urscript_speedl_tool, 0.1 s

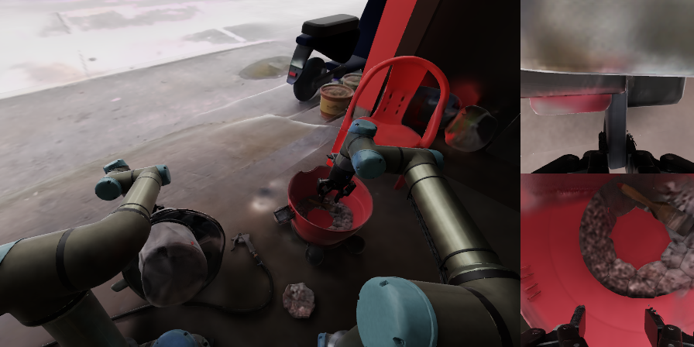R 270 687 525, -14 98 -12, 99 14 5, 57. L -424 854 496, 36 87 -34, -83 13 -54, 16. Camera 989, 1 72 70, 100 -1 0

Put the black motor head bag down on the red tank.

speedl(in_tool([-0.035, -0.207, 0.020, 0.14, -0.22, 1.48]), a=5) # right
rq_move(89) # right
speedl(in_tool([-0.021, 0.032, 0.011, 0.07, 0.07, -0.11]), a=5) # left
rq_move(255) # left
